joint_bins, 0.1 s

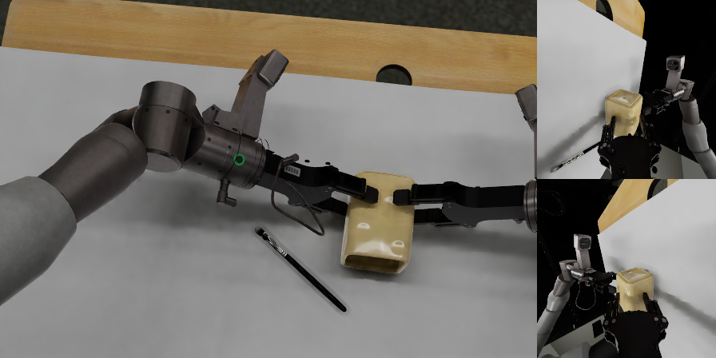R joints 38 34 -50 -38 60 65 57, 428 -170 74, -1 87 -49, -11 -49 -86, 53. L joints -50 10 80 -38 -118 53 -13, 429 -96 71, -8 -87 -49, 8 -49 87, 56. Camera 149 -23 1087, 28 3 -96, 11 -99 0

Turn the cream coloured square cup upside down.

117 136 139 106 135 121 114 195 130 138 128 106 131 114 133 201
